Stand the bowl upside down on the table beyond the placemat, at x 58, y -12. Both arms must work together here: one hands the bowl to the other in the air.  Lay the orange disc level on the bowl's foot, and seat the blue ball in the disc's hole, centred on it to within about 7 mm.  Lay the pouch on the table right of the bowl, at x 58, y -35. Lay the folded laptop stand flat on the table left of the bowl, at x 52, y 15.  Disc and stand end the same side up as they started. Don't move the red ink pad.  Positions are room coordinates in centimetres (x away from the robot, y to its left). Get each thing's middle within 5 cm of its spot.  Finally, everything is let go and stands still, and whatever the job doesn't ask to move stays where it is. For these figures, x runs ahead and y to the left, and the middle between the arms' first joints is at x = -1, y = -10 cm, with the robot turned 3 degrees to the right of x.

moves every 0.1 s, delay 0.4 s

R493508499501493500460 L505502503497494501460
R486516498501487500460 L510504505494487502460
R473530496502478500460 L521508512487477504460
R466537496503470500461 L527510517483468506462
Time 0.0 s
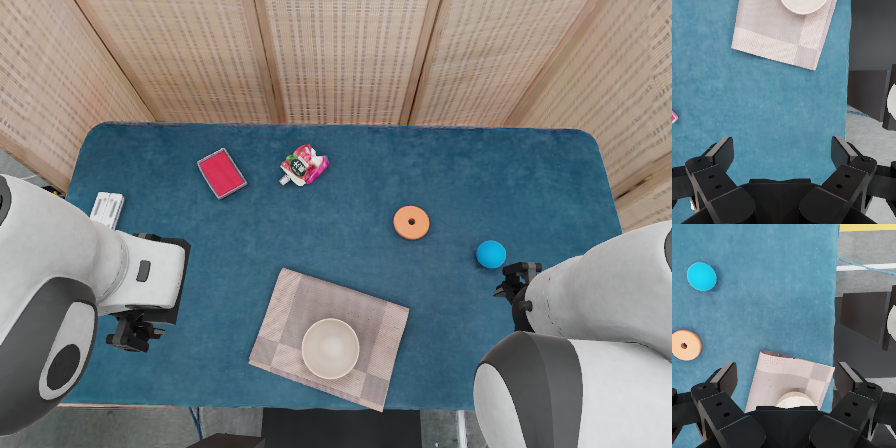C569 R559641264500600501494501400085e552556145 L437641274499600502494502400085e428557155

R461543496504467501471 L534513522479461507472
R461544496504466501480 L538513523478456507482
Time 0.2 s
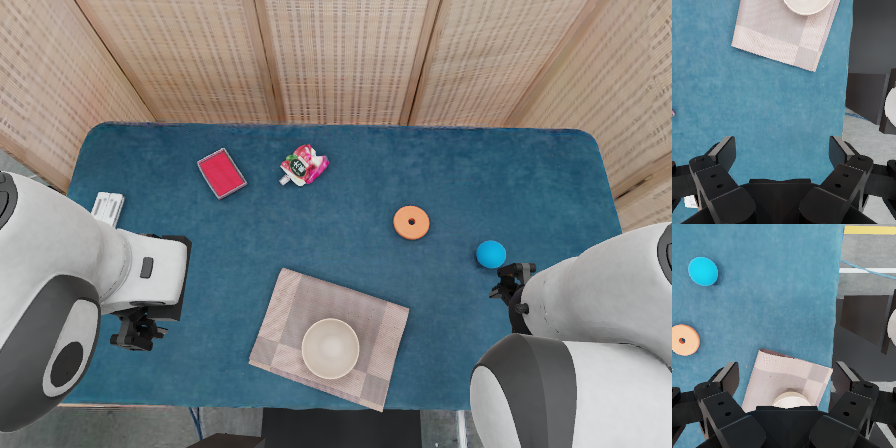C569 R556644263500600501504501400073e553556145 L439642275498600498503498400072e429555160

R461544497504466501489 L539513522477455507491
R460543497503466501500 L539512523477455508500
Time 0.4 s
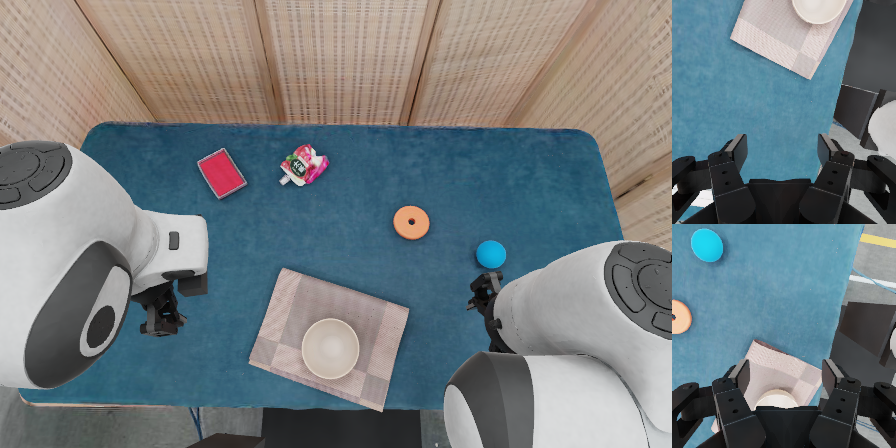C569 R549652262500600503527503404054e556556145 L444645277496599484528486405052e432551172

R460543497503466501500 L535510521479461507500
R461543497503466501500 L530509519482466505500
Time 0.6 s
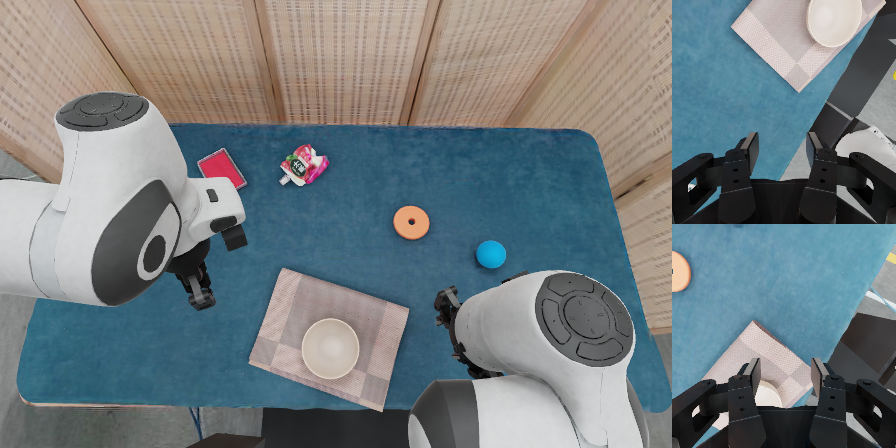C569 R541661261498600506552506415036e559555148 L452648281499594467559474423034e434549190

R463542496503467501500 L521505512488476503500
R464541497503469501500 L514503507493485502500
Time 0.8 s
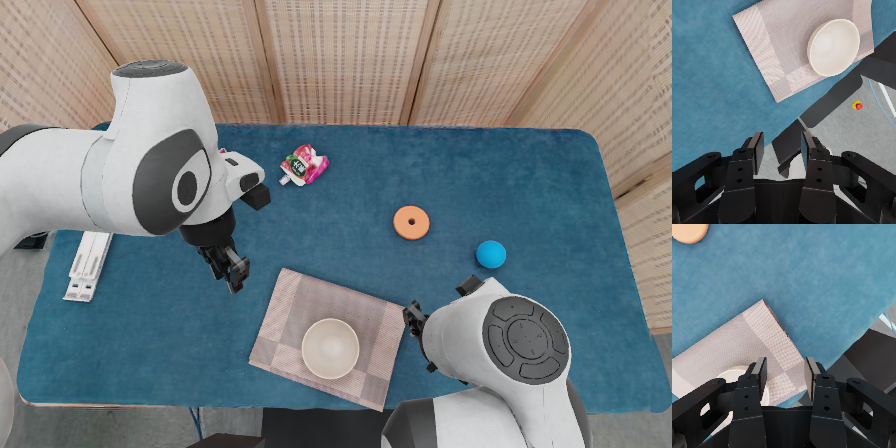C569 R532670260497600508573508432034e561553155 L461651286507588452583468454034e434550207

R473530499502478501500 L506500503497493502500
R482520500501485501500 L502499501
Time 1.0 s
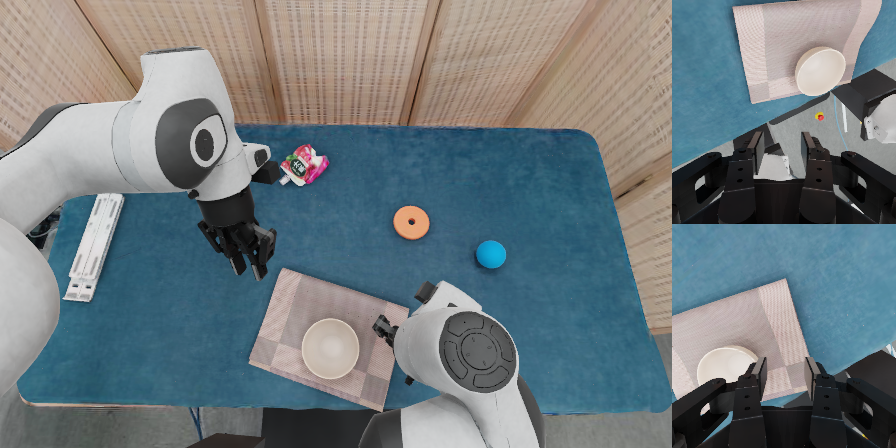C569 R524679259494599509588509454034e561550165 L467654290517581444593468482034e434553218

R493506502501493501500
R498501501
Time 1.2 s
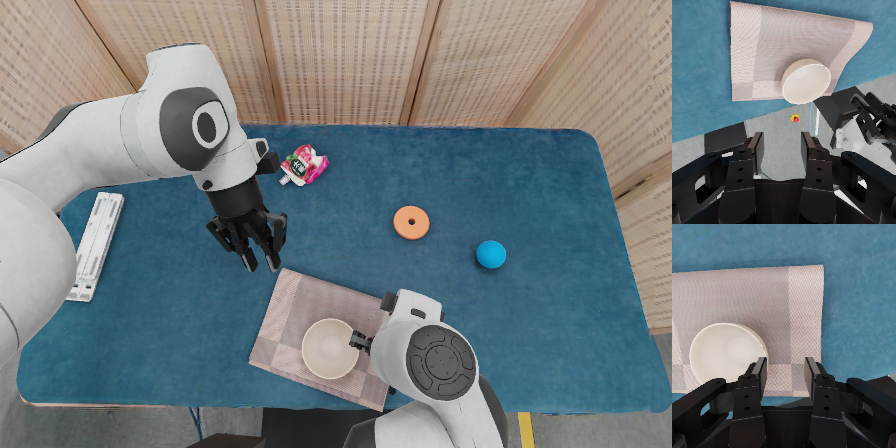C569 R516688258492599509597510477034e558548176 L470655291522578442595469494034e433554222

hold
hold
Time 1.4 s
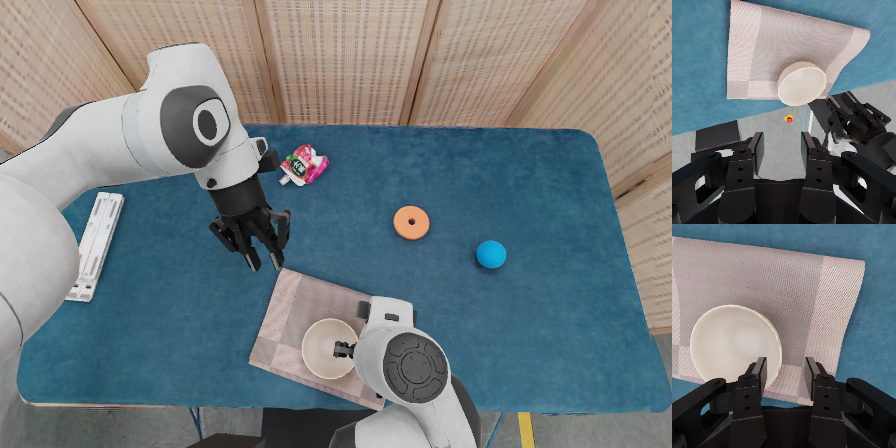C569 R512693258491599509599510488034e555548183 L471655291523578442595469496034e433554223

R500507501
R500513503499500500500
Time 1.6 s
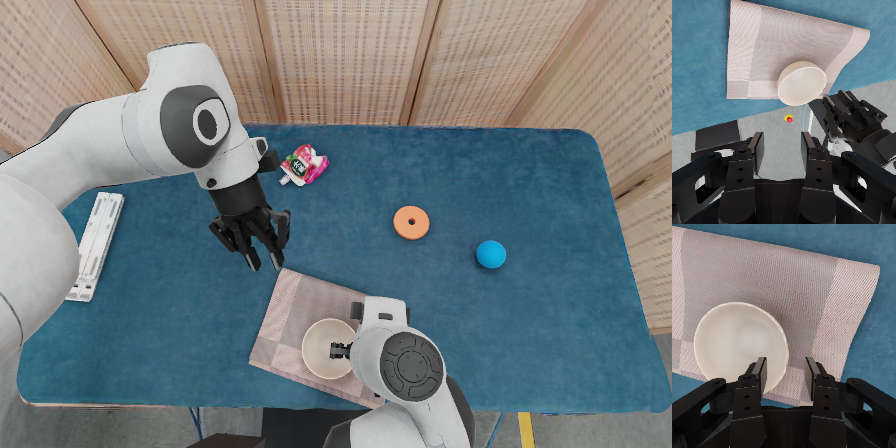C569 R511693258490599509599511489034e554548185 L471655291523578442595469496034e433554223

R498524504
R496528505
R496523503
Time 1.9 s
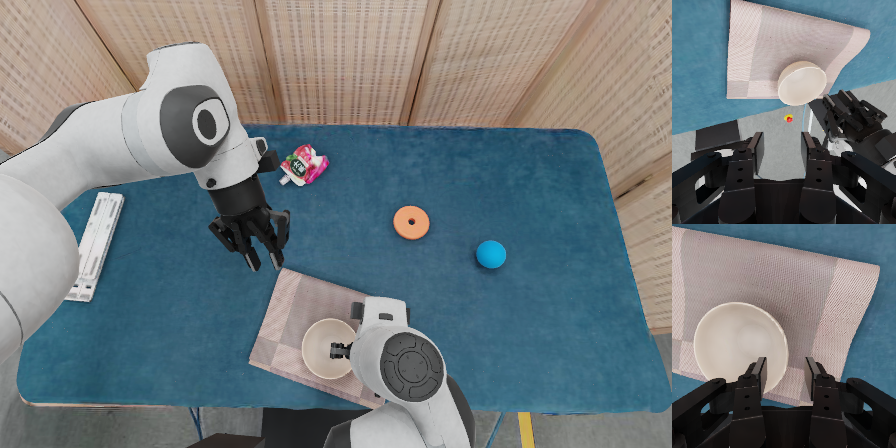C569 R511693258490599510599511489034e553548186 L471655291523578441595469496034e433554223

R497515502
R498505503500500501466
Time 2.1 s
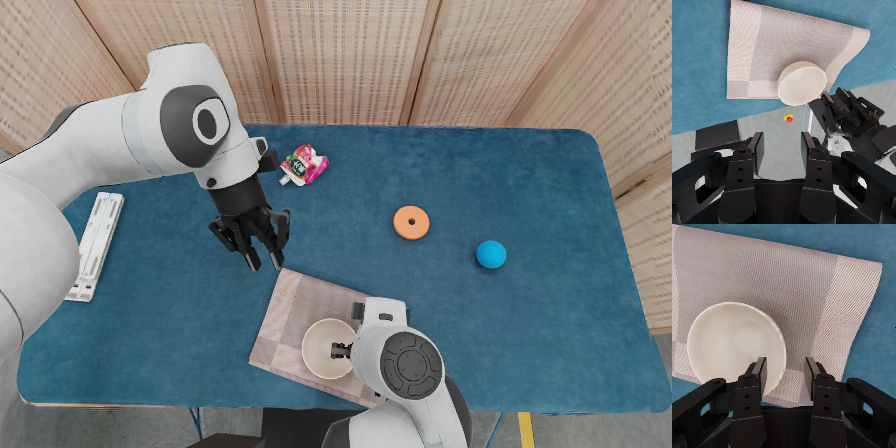C569 R512696259490599509599511489034e551549190 L471655291523578441595469496034e433554223

R499502501499499501466
R499501500500499500469
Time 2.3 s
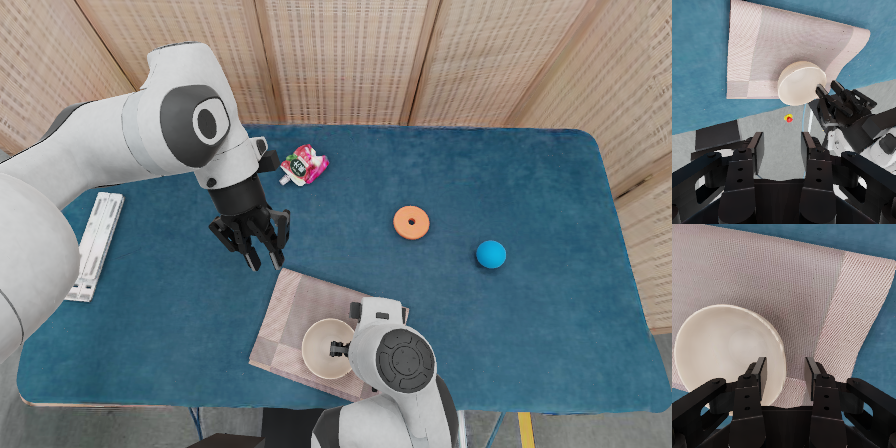C569 R511704259490599509599511489034e545550197 L471655291523578441595469496034e433554223

R500501500500500500478
R500501500500500500487
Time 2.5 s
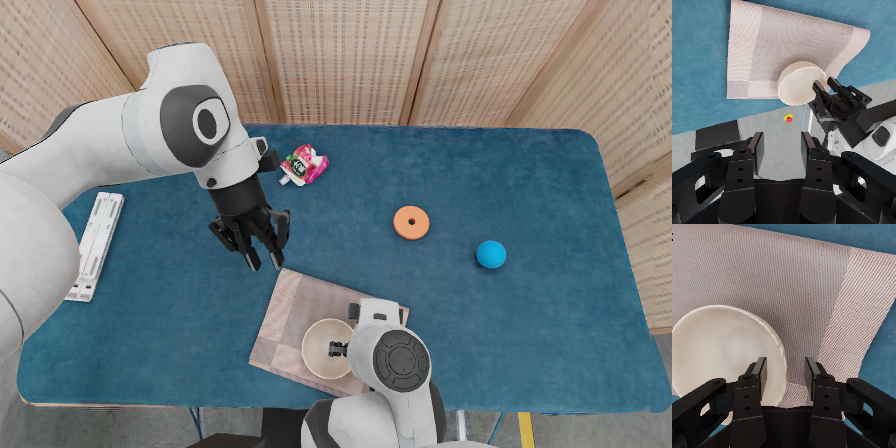C569 R511705260489599509599511489031e542551199 L471655291523578441595469496034e433554223

R500501500500500500495
R500501500500500500495
